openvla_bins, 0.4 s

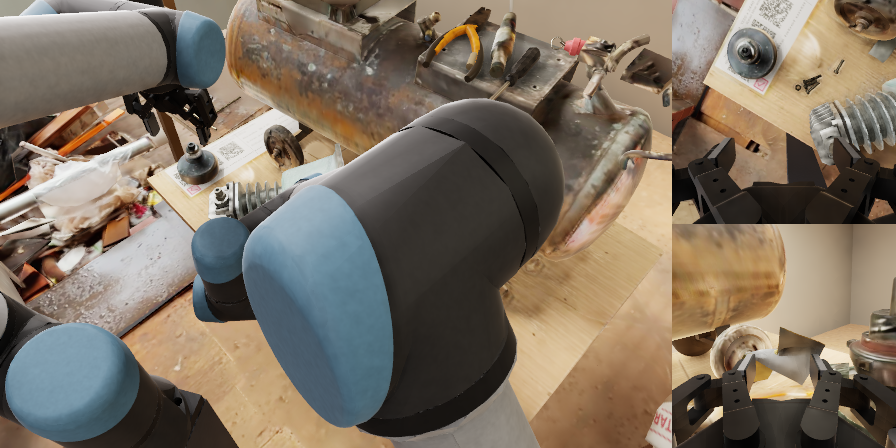R 96 98 735, 100 -4 7, 7 83 -55, 48. L -263 -149 806, 2 62 78, 97 19 -17, 85. Camera 729, -1 -62 -79

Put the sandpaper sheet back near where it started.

129 134 135 115 132 126 115 128 128 128 128 128 128 255
